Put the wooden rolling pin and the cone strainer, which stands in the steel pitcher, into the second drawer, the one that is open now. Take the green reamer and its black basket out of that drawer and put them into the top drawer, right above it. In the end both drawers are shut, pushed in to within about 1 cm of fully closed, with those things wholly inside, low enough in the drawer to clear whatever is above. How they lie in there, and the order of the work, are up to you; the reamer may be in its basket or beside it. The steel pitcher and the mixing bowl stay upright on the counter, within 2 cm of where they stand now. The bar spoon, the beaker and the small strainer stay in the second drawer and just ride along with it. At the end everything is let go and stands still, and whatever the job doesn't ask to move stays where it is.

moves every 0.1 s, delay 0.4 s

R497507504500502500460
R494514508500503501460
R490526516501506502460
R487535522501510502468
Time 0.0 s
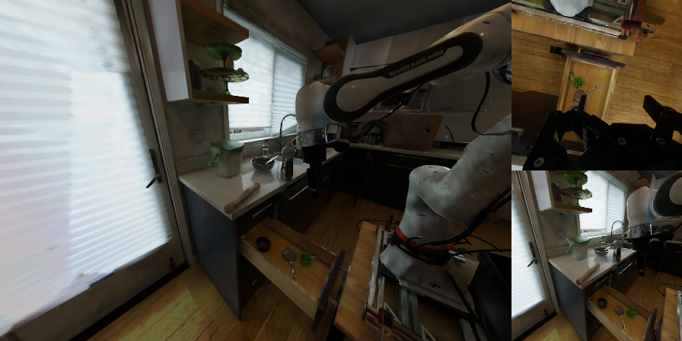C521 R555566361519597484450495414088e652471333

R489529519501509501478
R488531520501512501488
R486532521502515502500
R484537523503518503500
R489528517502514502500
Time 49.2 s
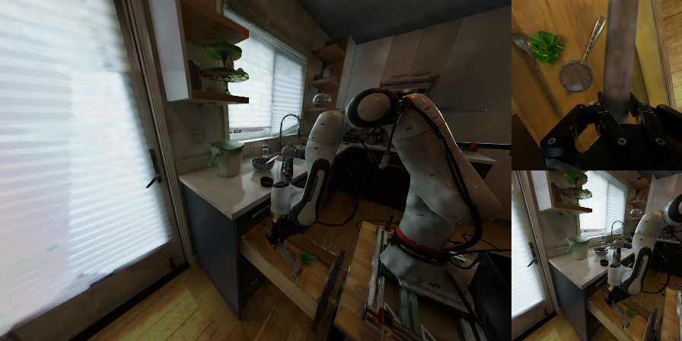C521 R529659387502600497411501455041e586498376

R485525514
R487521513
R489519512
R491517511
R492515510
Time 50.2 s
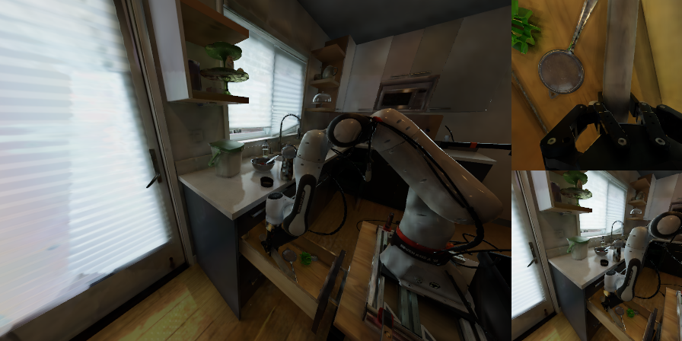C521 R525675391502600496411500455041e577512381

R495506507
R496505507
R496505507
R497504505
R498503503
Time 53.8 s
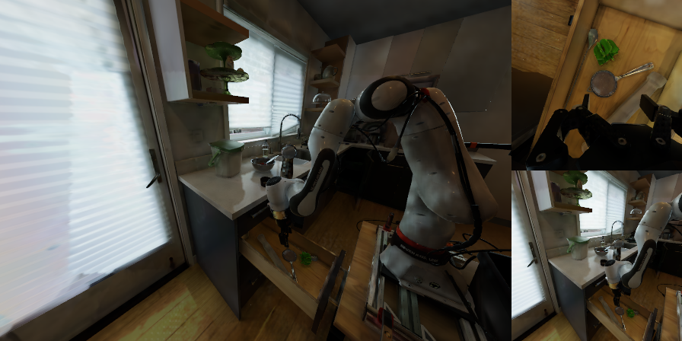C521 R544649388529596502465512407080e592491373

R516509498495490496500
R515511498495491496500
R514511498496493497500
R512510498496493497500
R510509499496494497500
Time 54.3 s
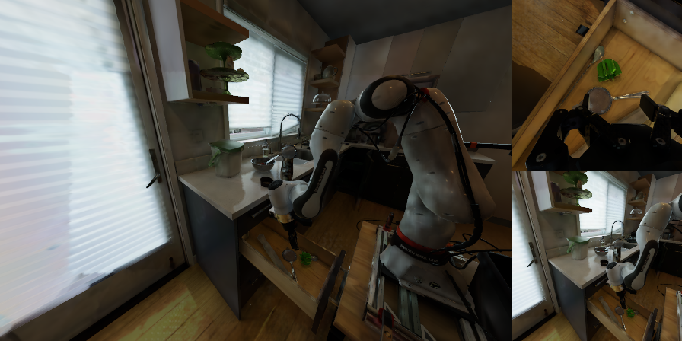C521 R552650385536593501487506401080e593491374

R509509499496494498500
R509509500497494498500
R507507501497495498500
R505505501498496499500
R503503502498497499500
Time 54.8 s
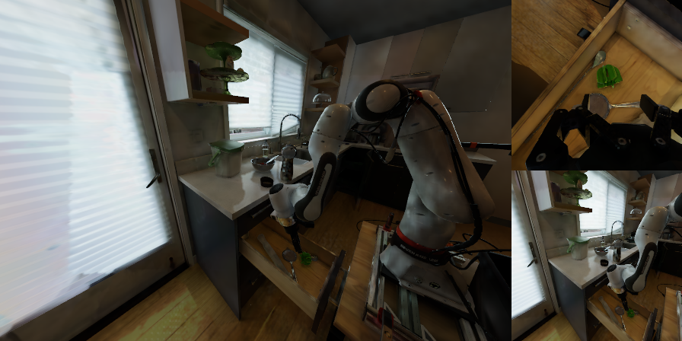C521 R556654384539592500494503400080e592493376

R502502502
R501502502
R501502502
R501501502
hold
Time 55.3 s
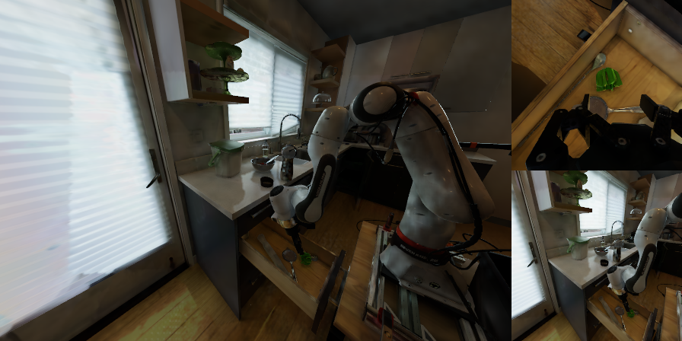C521 R558655384541591500496501400080e591494377

hold
hold
hold
hold
hold
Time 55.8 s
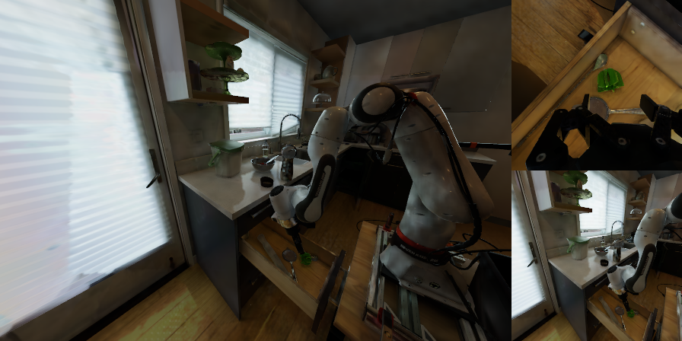C521 R558656385541591499498500400080e591494378

hold
hold
hold
R505507500500501502500
R510514499500501504500
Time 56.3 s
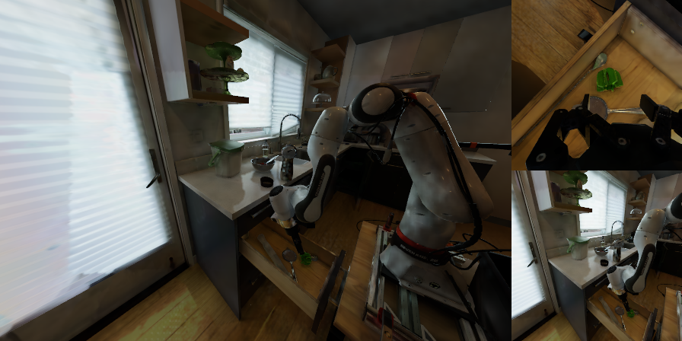C521 R558656384541591499499500400080e591494378

R516527498500501506500
R521535497500501507500
R521533496501502507500
R517531495501502505500
R512526496501502503500
R507522496501501502500
R505519497502501502500
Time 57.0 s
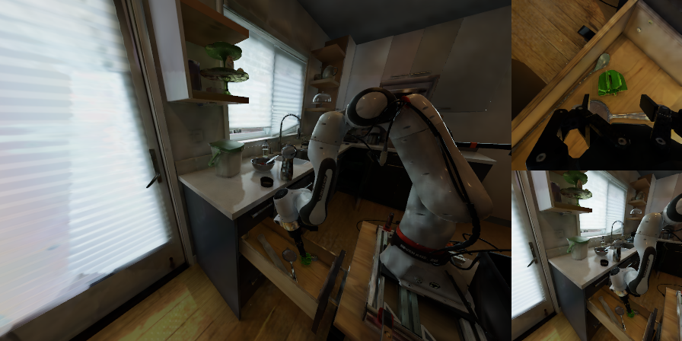C521 R561662385538593499500499400080e590497380

R502516498502501502500
R501514500502502502500
R500513500502502502500
R500512501502502502500
R500512501502501502500
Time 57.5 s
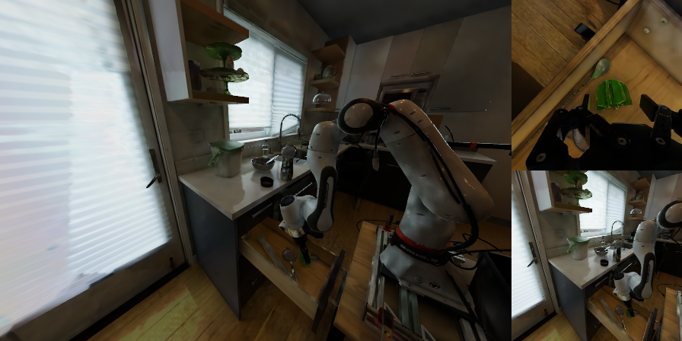C521 R567671384536593498500498400080e586502383

R500512501502501502500
R499509500502501502500
R498506500502501502500
R497504500502501502500
R497502501502502502500
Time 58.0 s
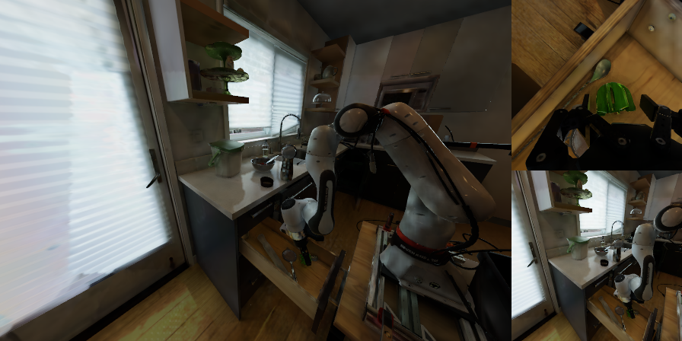C521 R568675384536593498499498400080e584505384

R497502501502502502500
R497502501502502502500
R498502500
hold
hold
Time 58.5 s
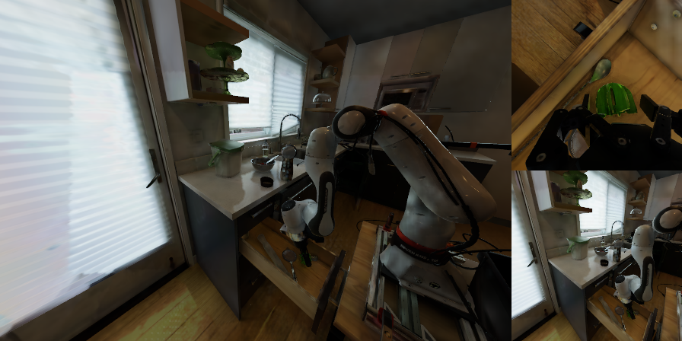C521 R568676384536593498499498400080e583507384

hold
hold
hold
hold
hold
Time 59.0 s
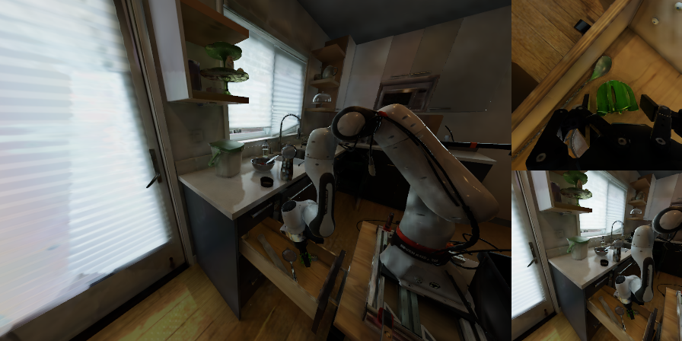C521 R567677384535594499498500400080e582507383

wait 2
R501498500500500500460
R501498500500500500460
R501498500500500500460
R501498500500500501460
R500498500500500501460
R500498500500500500460
R500490500500500500460
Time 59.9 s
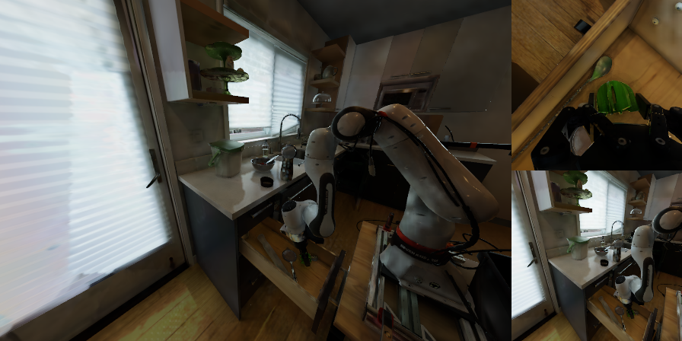C521 R568677384535594499498500400062e582507382

R500482500
R500466500
R500452500
R493437506503508496490
R485426512505515494490
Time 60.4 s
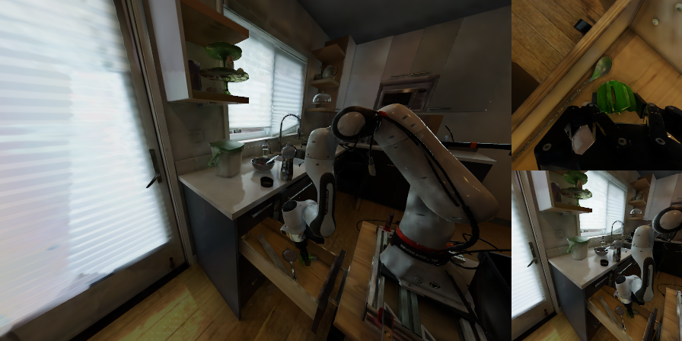C521 R568676384534594499498500400057e583506382

R474421518506520493490
R467421520506523493490
R475443513503517494490
R484467505500511496490
R494488497498506497490
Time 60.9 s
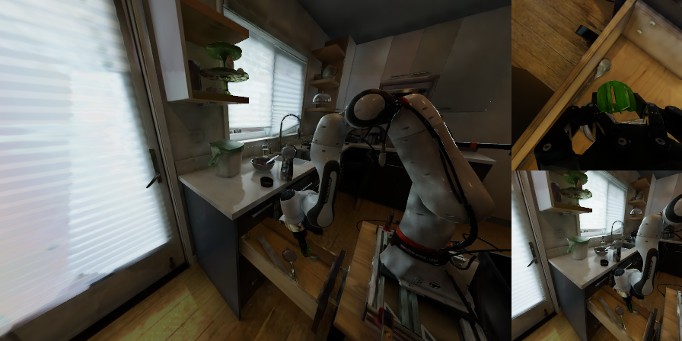C521 R564661387536593500489504401057e591495379

R498499493497504498490
R498501493497503498490
R498501492497502498490
R497501494497501498490
R496501497
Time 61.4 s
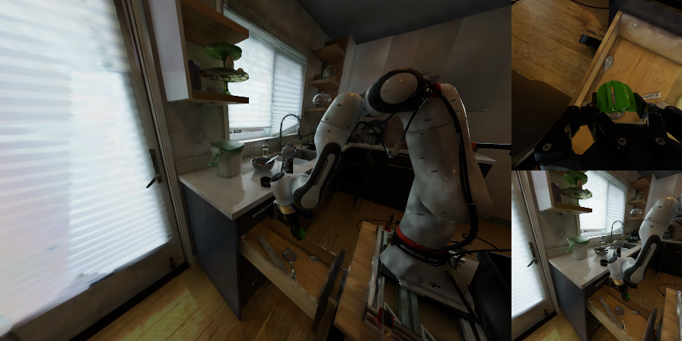C521 R558644393539592500474511404057e598486373

R496501500
R497500501
hold
hold
hold
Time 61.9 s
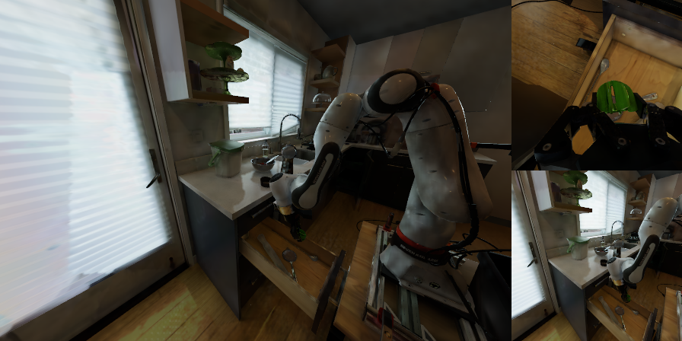C521 R557644391541591497472510405057e598487373

hold
hold
hold
R496493503501502500490
R491486506501504500490
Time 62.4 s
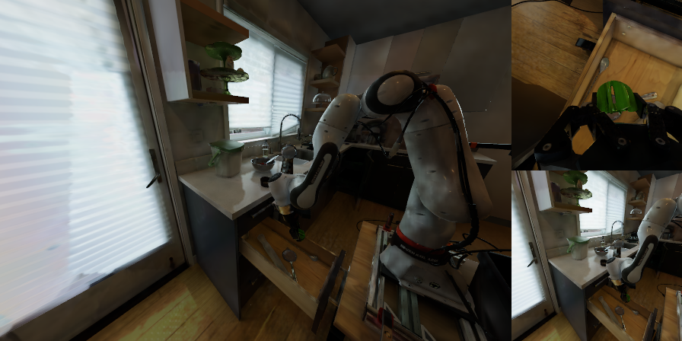C521 R557644391541591497472509404057e597487374

R483474511501507501490
R476464515501510501490
R469453519501515501490
R464445522501520501490
R461442524502523501490
R460442525502526501490
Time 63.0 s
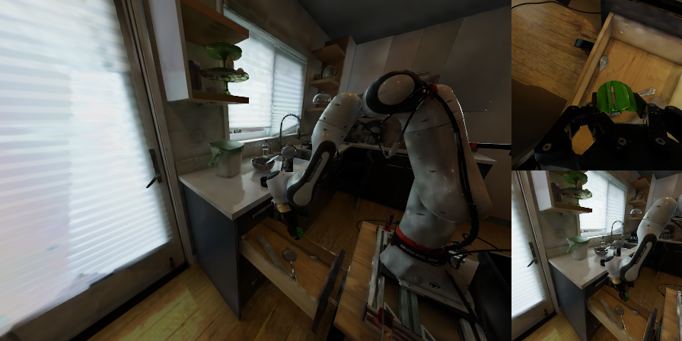C521 R554641392541591495468509406057e598487374

R460445524503528501490
R460448524503529501490
R461450525502530501490
R461452526502530501490
R461453528502530501490
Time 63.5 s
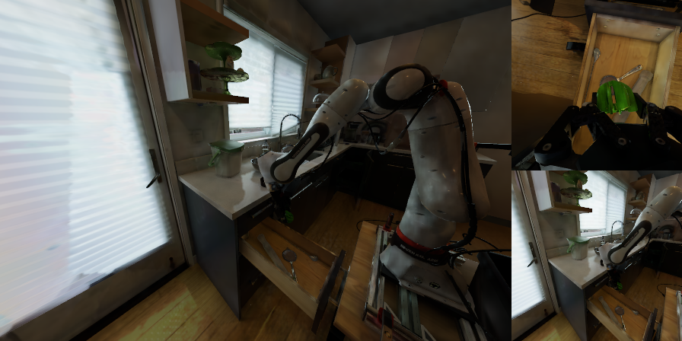C521 R540622400537592484446507416057e601484373

R460456528502530501490
R458459529502530500490
R457462529501530500490
R455467531501531500490
R454471533501531500490
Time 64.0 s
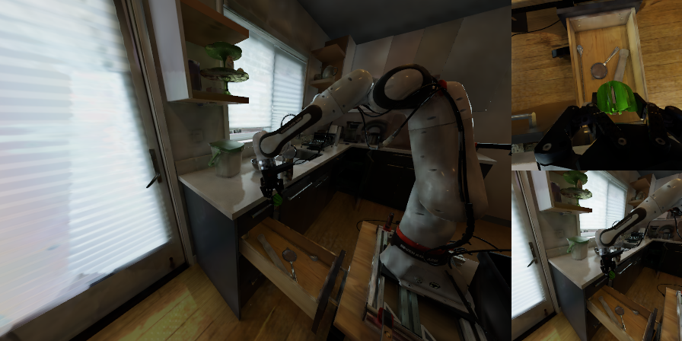C521 R526602408526593474421505439057e602484374

R454478534501530500490
R454485534500529500490
R463493528500523500490
R467511525500521500490
R471524522500520499490
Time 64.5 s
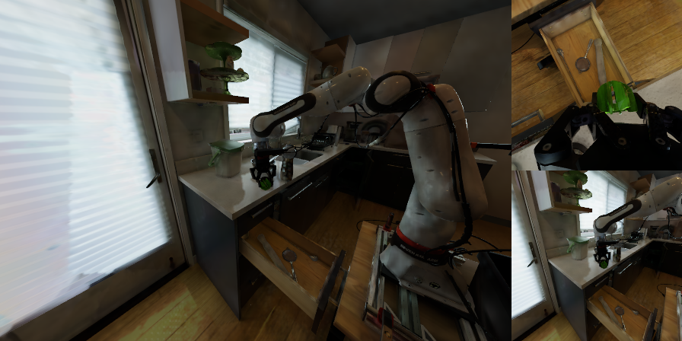C521 R511585417512594467405502469057e600487377

R477525517501517499490
R483530514502512499490
R488530511502509499490
R492528509503507499490
R493526508503506499490
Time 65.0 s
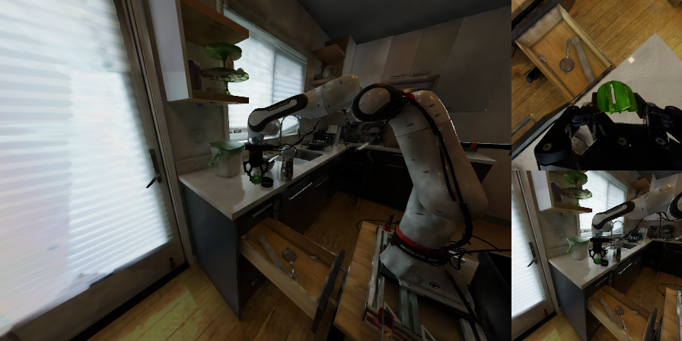C521 R500584424502593464400499493057e596493382

R495523507503505499490
R496520506503505499490
R497518505503504499490
R497517505503504499490
R498517504503504499490
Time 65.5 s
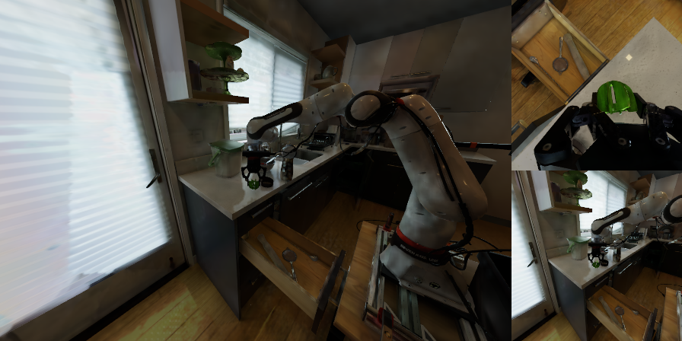C521 R498592426500593463400499498057e593497385

R498518504503504499490
R499516504503504499490
R499513504503504499490
R499510503503503499490
R499508503503503499490
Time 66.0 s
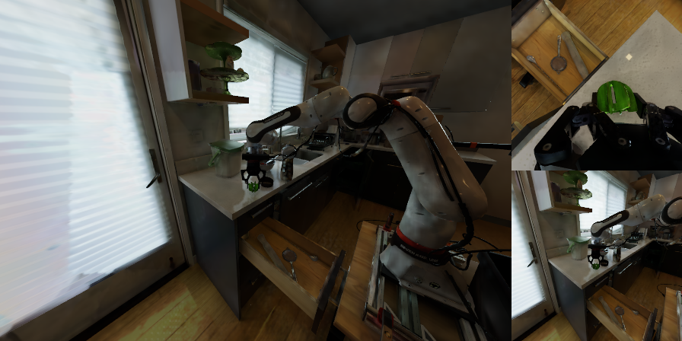C521 R497596426500593463400499499057e592498386

R499508504503503499490
R499508504503503499490
R500507503503503499490
R500505502502503499490
R500503501
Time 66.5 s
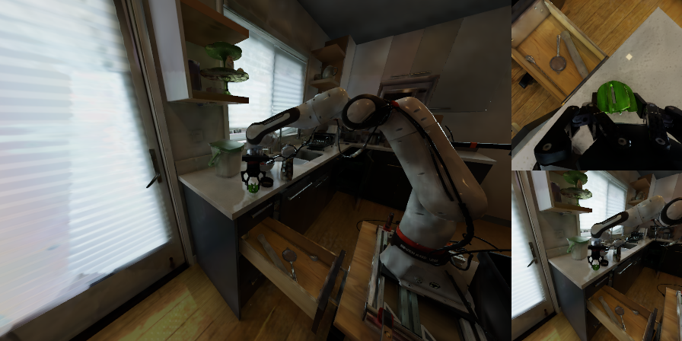C521 R497598427500593463400499499057e592499386

hold
hold
hold
hold
R501499500500500500519
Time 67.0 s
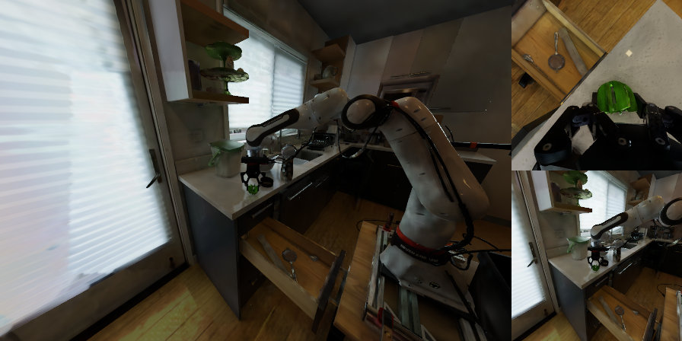C521 R497600427499594465400500502057e591499385

R501499500500500500519
R501499500500500500519
R501499500500500500512
R501491503
R500483507
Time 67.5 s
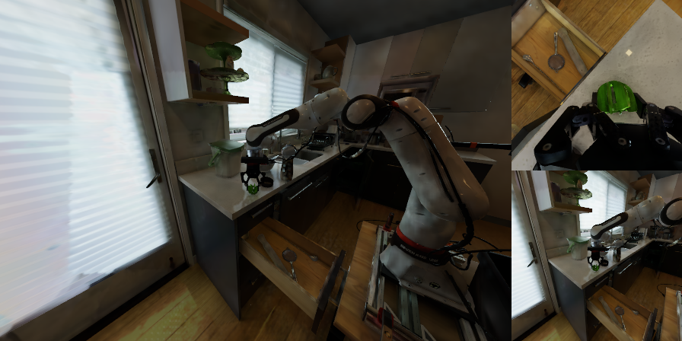C521 R497600427499594465400500503061e591499385

R500470515
R500458521
R506450521507501498512
R512447520514502497512
R522447515520503495509
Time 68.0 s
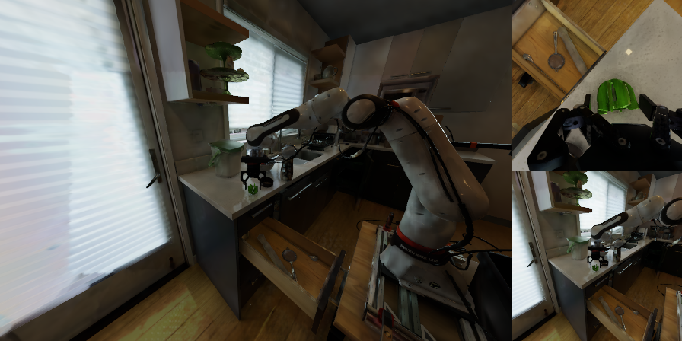C521 R497599429499594466400500503076e592498385

R529449508524504494500
R535452504525505493500
R540455502526505493500
R543458504526505492500
R544460506526505492500
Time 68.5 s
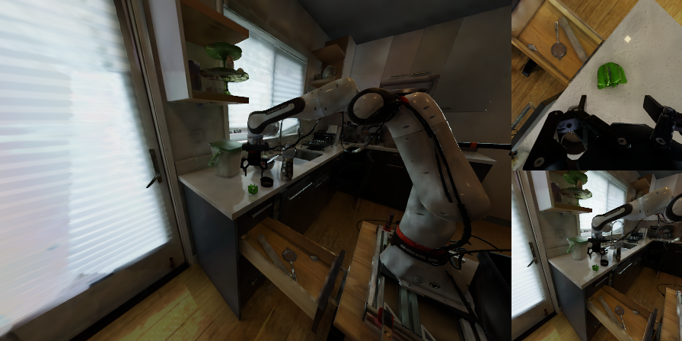C521 R498582437499598478400500506088e595493381

R544461509525506491500
R542462511525506491500
R540462514524506490500
R539463516524507489500
R539464519523507488500
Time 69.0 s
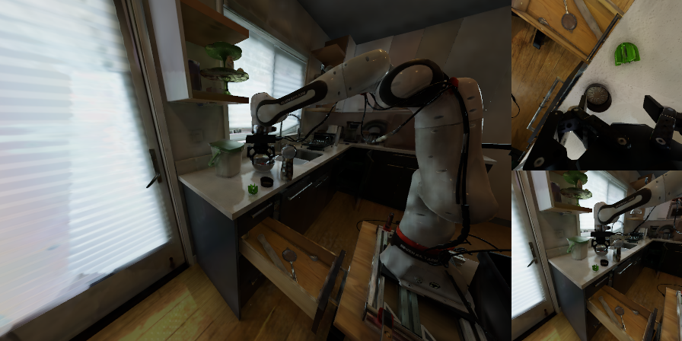C521 R510565439507599510401506514088e605481368

R539465522523508487500
R538468526523508486500
R537470528522508485500
R534476529521508485500
R530481528519508486500
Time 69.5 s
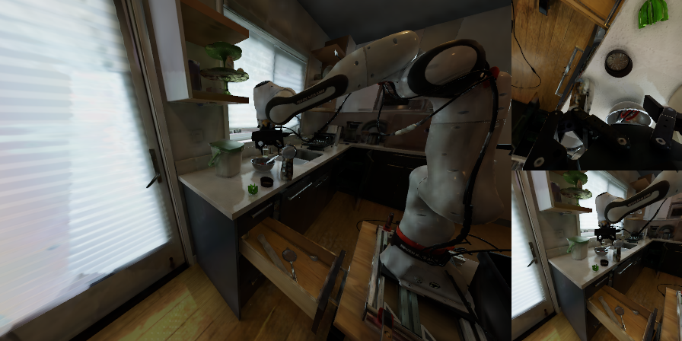C521 R523551445520591537404511526088e613475361

R524485524516507489500
R518493521512505491500
R514498519509504492500
R511501516508503493500
R509502514506502494500
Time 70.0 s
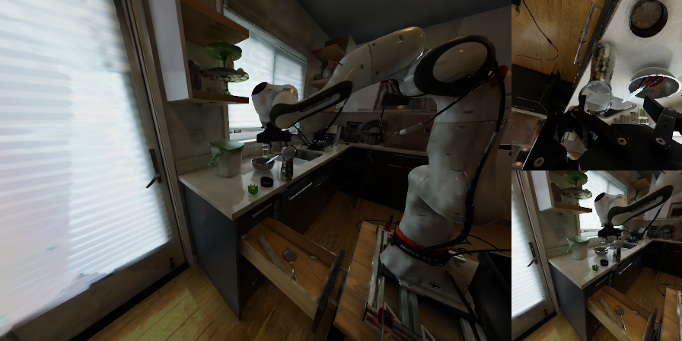C521 R535543455538574556409517539088e614475360

R507501512506502494500
R506500511505501495500
R506499511505501495500
R506499510504501495500
R505499510504501495500
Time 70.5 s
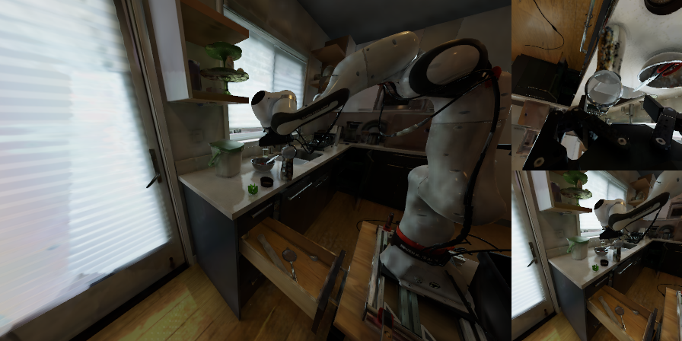C521 R540543460545566560412518545088e612475361

R503498508503501496500
R501497506503501496500
R500496504503500496500
R500496504502500496500
R500496503502500497500
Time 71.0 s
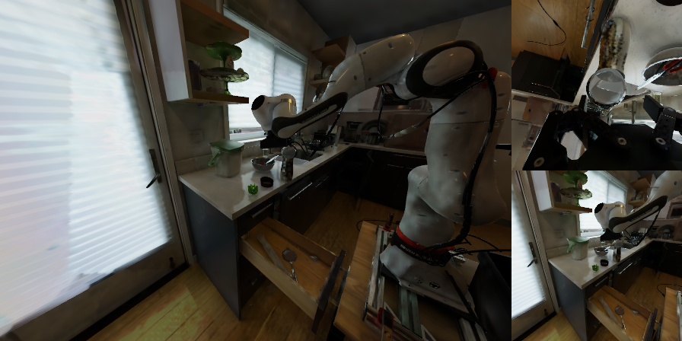C521 R543544463547563561414519547088e612476361

R500496503502500497500
R499496503502500497500
R498497502
R497498501
R496498501
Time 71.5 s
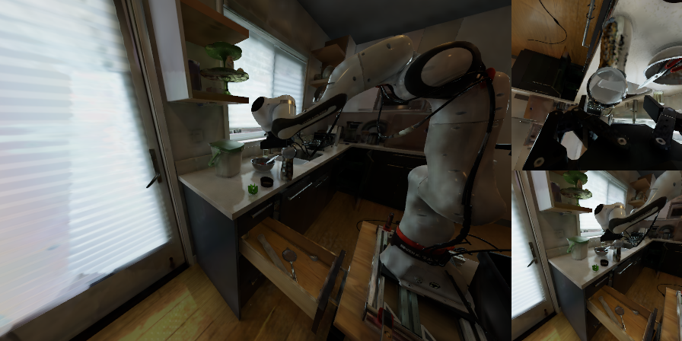C521 R543545464548562562414520547088e611476361

R497498501
R498499501
hold
hold
hold
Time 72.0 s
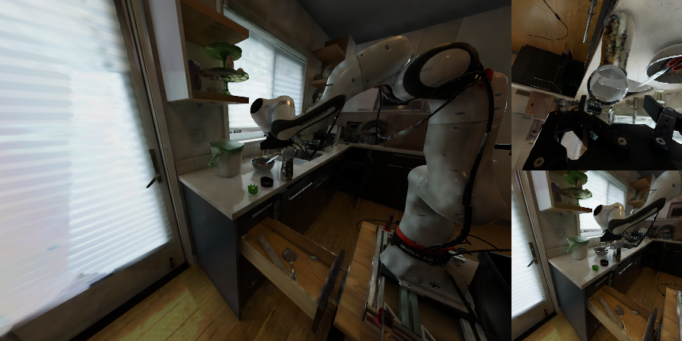C521 R543544464549560563414521547088e610476362

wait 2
R503502499500497500500
R505503497500494500500
R511510503500492500500
R517518508500490500500
R523523516500492500500
R525524519499494501500
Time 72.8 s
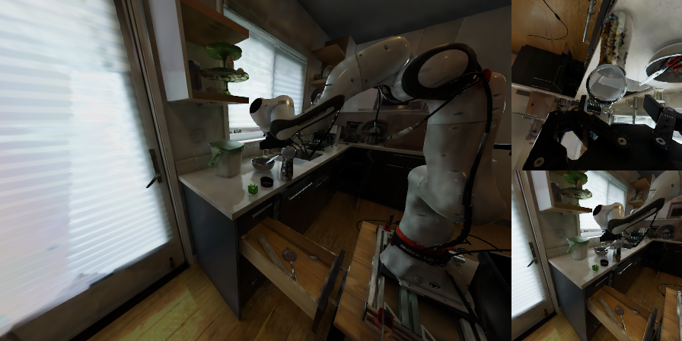C521 R543544464550560563414521547088e610476362

R523522518499496501500
R517515511499496502500
R513512508500497502500
R510511507500497502500
R509511507500497502500
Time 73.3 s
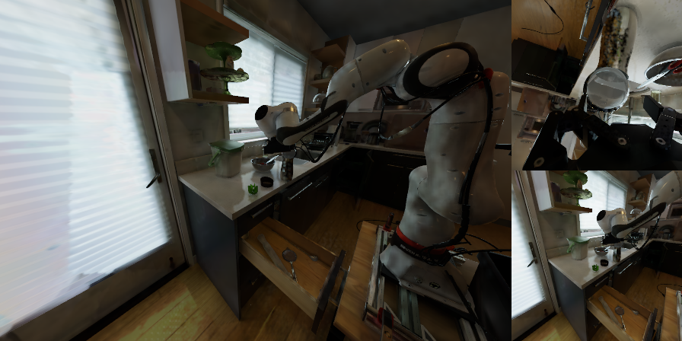C521 R547550470547558566412522543088e612476362

R509511507500497502500
R509511506500497502500
R508511506
R507511505
R507511506
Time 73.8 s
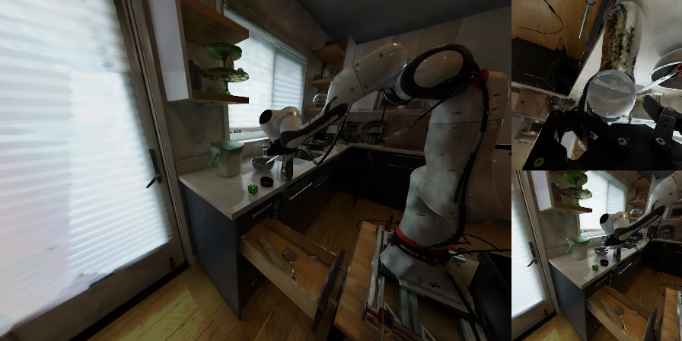C521 R551553474546559567412522542088e613476364

R505510504
R504508503
R503507501
R502506500
R502505500
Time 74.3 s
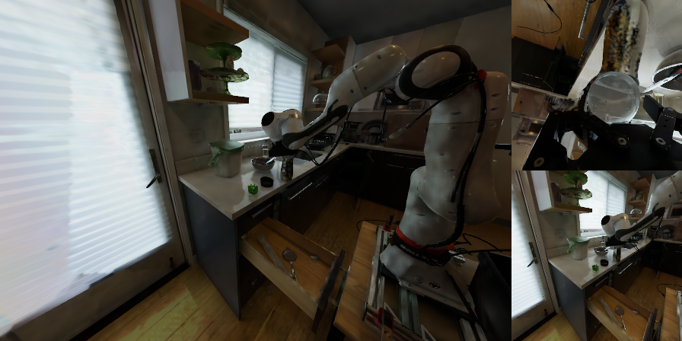C521 R553555476546559567412522541088e613476364

R502505500
R503504499
R503502499
R502500498
R501498497
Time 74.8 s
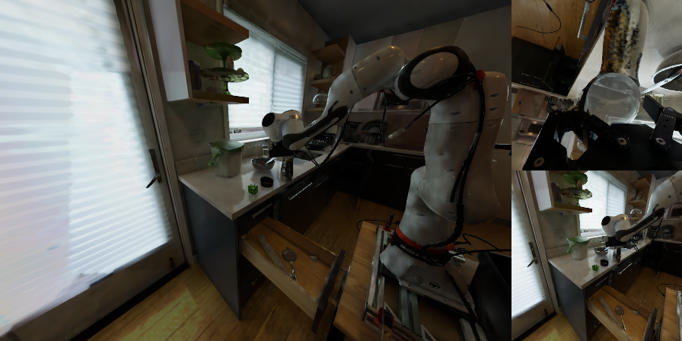C521 R553556477545559567411522541088e613476365

R501498498
R501498498
hold
hold
hold
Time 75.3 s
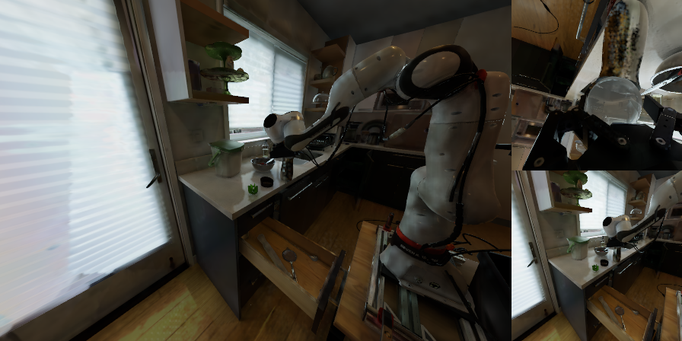C521 R554558477543559568410521539088e614476364

hold
R499500500500501499460
R499500500500501499460
R499500500500501499460
R499500500500501500460
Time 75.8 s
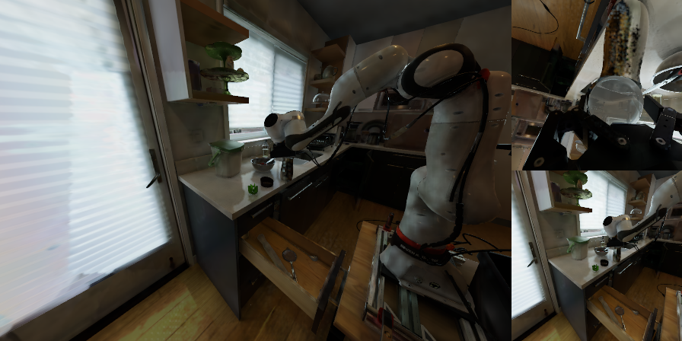C521 R554557477543559568410520539088e615475364

R499500500500501500460
R499500500500501499460
hold
hold
hold
